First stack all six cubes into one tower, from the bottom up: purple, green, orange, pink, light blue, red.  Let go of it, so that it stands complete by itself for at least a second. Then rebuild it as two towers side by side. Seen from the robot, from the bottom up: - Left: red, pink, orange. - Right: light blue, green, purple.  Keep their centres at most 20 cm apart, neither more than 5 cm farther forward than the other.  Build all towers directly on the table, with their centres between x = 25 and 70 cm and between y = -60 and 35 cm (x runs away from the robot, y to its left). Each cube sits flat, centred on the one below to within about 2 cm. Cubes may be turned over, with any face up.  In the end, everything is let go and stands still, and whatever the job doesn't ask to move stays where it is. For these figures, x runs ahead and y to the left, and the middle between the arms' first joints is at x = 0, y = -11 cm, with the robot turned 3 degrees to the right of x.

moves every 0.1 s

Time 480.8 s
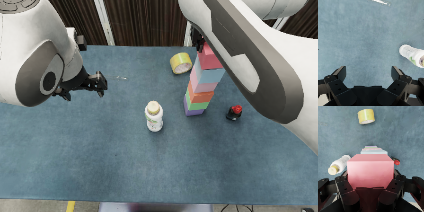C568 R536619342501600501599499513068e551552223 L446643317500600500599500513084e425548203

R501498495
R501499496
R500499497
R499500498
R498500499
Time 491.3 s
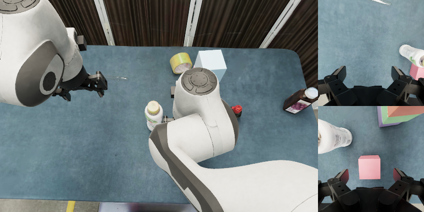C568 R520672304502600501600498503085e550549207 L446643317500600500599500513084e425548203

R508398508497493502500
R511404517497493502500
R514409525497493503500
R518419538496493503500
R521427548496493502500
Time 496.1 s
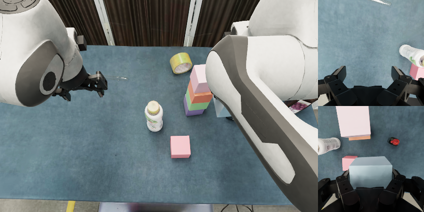C568 R549637316499600498600501510065e554548200 L446643317500600500599500513084e425548203

R512587448503504499490
R510592460503504499490
R508593471503504499490
R506593478502505499490
R505592485502504499490
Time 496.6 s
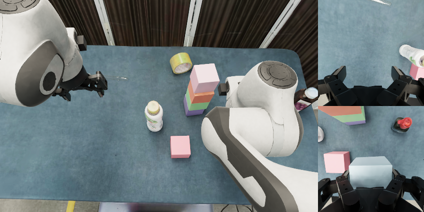C568 R552673302499600499600501505065e555549202 L446643317500600500599500513084e425548203

R504592491501504499490
R503582495501503499490
R502573498
R501554500
R501539501
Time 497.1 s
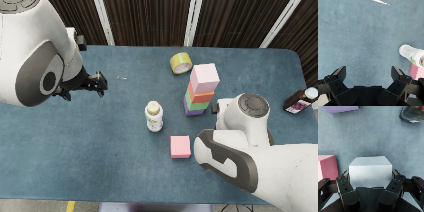C568 R553701299500600499600500504065e554552223 L446643317500600500599500513084e425548203

R500522502
R500510504
R500502505
R500500504
R499500503
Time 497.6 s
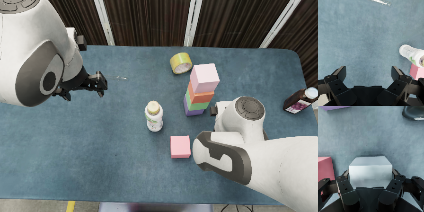C568 R553705299500600499600500503065e554554228 L446643317500600500599500513084e425548203

R499500502
hold
hold
hold
R499501498
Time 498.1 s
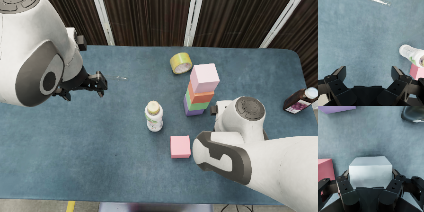C568 R553704300500600500600500502065e554554228 L446643317500600500599500513084e425548203

R499501498
R499501498
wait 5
R499502501
R499504503499500500490
R500506503
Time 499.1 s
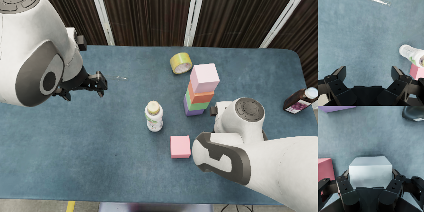C568 R553705299500600500600500502065e554554228 L446643317500600500599500513084e425548203

R500508504498500500490
R500507505
R500507506
R500504506499500500519
R500502506499500500519
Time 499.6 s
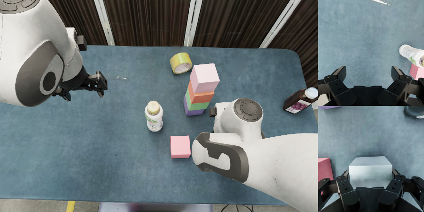C568 R553707299500600499600500502069e553554230 L446643317500600500599500513084e425548203

R500493506499500500519
R500485506499500500512
R500468504
R500452501
R499427500
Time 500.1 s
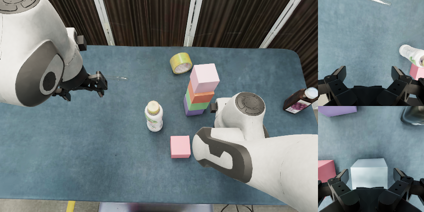C568 R553701302500600499600500502085e554553225 L446643317500600500599500513084e425548203

R499409500
R498398502499498500500
R497394504
R494398513499496499500
R491404521499494499500
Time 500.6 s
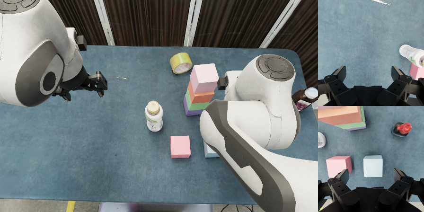C568 R551666307499600500600501503085e554548203 L446643317500600500599500513084e425548203

R485419538499493499500
R481432552498492499500
R477450565497492498500
R475464574496492499500
R477483572495494499500
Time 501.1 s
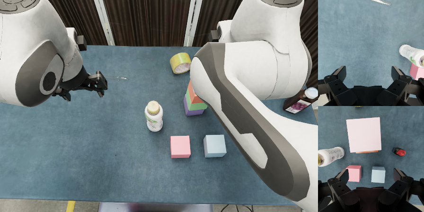C568 R541642327499600504599501511085e553549208 L446643317500600500599500513084e425548203

R481497567495496499500
R489508548495497499500
R495512531495499499500
R500507514496499499500
R502499505497500499500
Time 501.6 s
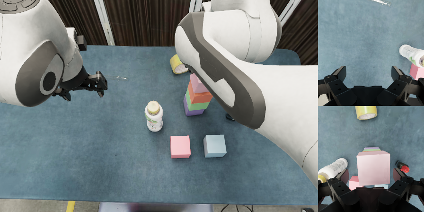C568 R536646342499600502599501514085e551553225 L446643317500600500599500513084e425548203

R503493500
R503491498
R503491497
R503492497
R503493497
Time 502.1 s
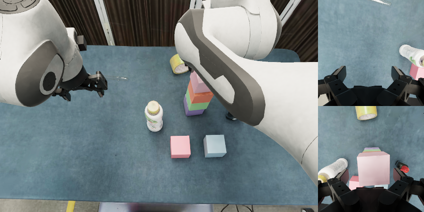C568 R535645343499600501599501514085e551553226 L446643317500600500599500513084e425548203

R503495497
R503498498
R503500498
R502500499
R502500499
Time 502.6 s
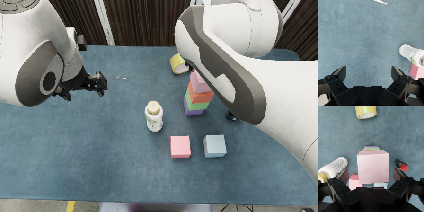C568 R536644342499600500599501514085e551553226 L446643317500600500599500513084e425548203

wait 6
R501500500500499500500
R501500501500498500500
R502507503500497500500
R503515505500496500500
R502525506500496500500
R502535507500497500500
R501537508
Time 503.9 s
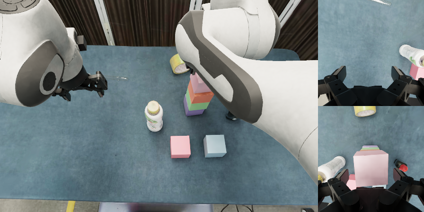C568 R537649342500600498599500515085e551554228 L446643317500600500599500513084e425548203

R500535508
R500526508502498500500
R500517507502498501500
R500511507503498501460
R500508507503498501460
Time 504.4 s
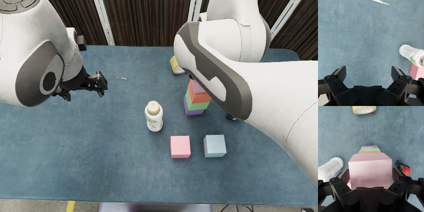C568 R537656342501600497599500515076e550555230 L446643317500600500599500513084e425548203

R499499506503498501460
R499491504503498501460
R491480486502499501460
R484470468502499501460
R473473442501501501460
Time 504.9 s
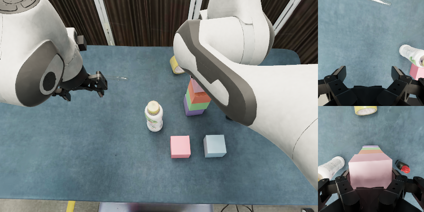C568 R535650340500600499599500515067e551553226 L446643317500600500599500513084e425548203

R465480422501503501490
R462502412501506501490
R463522409501507501490
R469546418502508501490
R474563430503508502490
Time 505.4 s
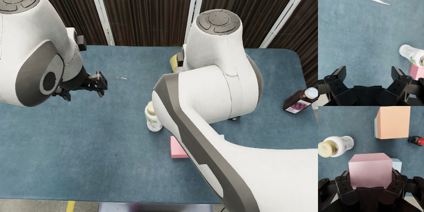C568 R523653311502600497600498509067e551549205 L446643317500600500599500513084e425548203

R480576446503508502490
R485582459503507502490
R489576475503505503490
R492569487502504503490
R493552497502503503490
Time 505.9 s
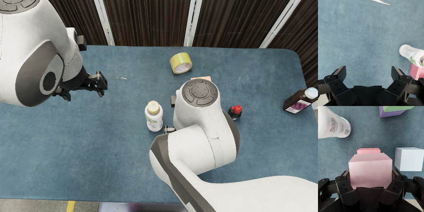C568 R521680296502600499600498504067e550549205 L446643317500600500599500513084e425548203

R493538502501502502490
R493522505502501502490
R494512506
R494506506502501502490
R495504505
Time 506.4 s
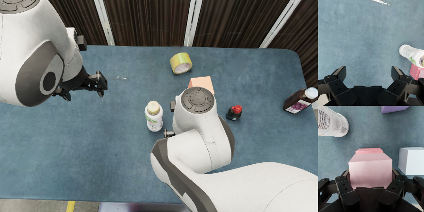C568 R520687296501600498600499503067e549549212 L446643317500600500599500513084e425548203

R495503505
R495503505
R495504504
R496504502
R498503501
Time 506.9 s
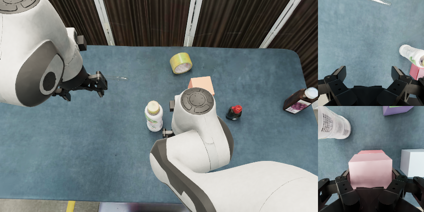C568 R519687297500600500600500503067e548550212 L446643317500600500599500513084e425548203

hold
hold
hold
hold
hold
hold
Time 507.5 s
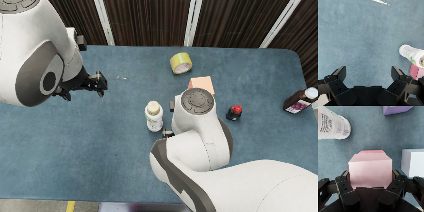C568 R519688297499600499600501502067e548550213 L446643317500600500599500513084e425548203

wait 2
R501501500
R502503499
R502505498499499499490
R503506498
R502507498
R502507498
R502505499499499499518
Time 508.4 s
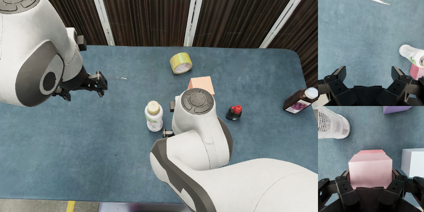C568 R519689297500600499600500502067e548550214 L446643317500600500599500513084e425548203

R502503500500499499518
R502494500500499499518
R502486500500499499511
R503470503
R505455503
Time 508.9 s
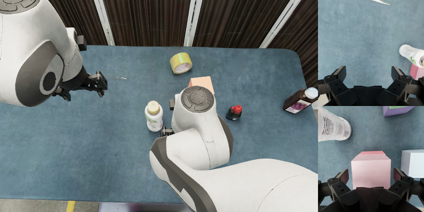C568 R519687298499600499600501502085e548550213 L446643317500600500599500513084e425548203

R512440519
R519431534
R528434551498495500500
R534442563498493499500
R538459571497491499500
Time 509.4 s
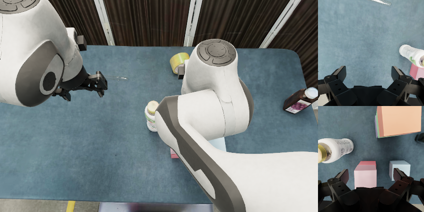C568 R525662314499600502600501505085e551549209 L446643317500600500599500513084e425548203

R538473576497490499500
R534493570496491498500
R530507564496493498500
R521517545496495497500
R514521528496496497500
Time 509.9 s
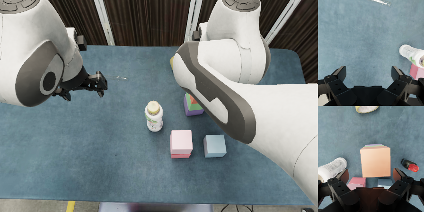C568 R535658338497600503599502511085e551552224 L446643317500600500599500513084e425548203

R508515513496497497500
R506507506497497497500
R506500502498497497500
R506497501499497497500
R506497499499497498500
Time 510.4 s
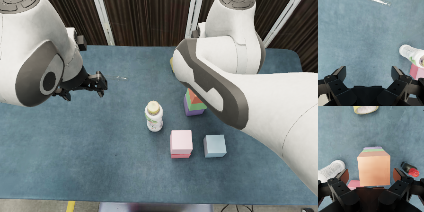C568 R535662340498600501599502512085e551554229 L446643317500600500599500513084e425548203

R506498499498497498500
R505499498498498498500
R503499498
hold
hold
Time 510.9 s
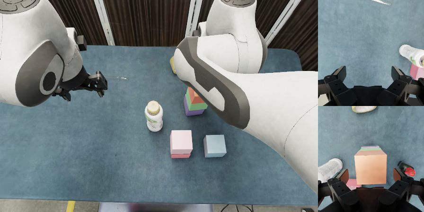C568 R537661340500600500599500514085e551554229 L446643317500600500599500513084e425548203

hold
hold
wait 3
R501507502
R501514504500499500500
R501524505
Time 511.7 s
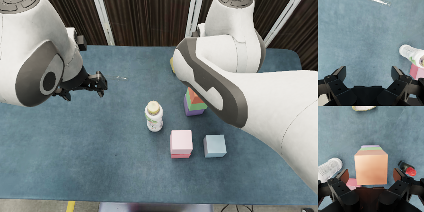C568 R537663340500600498599500514085e550555231 L446643317500600500599500513084e425548203

R501532506
R500532507
R500529506
R500521504503499500500
R500513503503499500500
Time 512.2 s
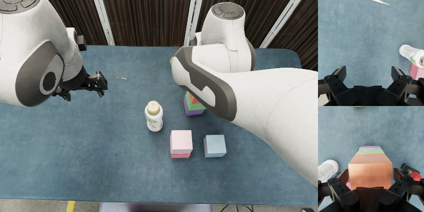C568 R537673341500600497599500515085e550557236 L446643317500600500599500513084e425548203

R500507502504500501460
R500503502504500501460
R500495500504500501460
R500488499503500501460
R495475485503500501460
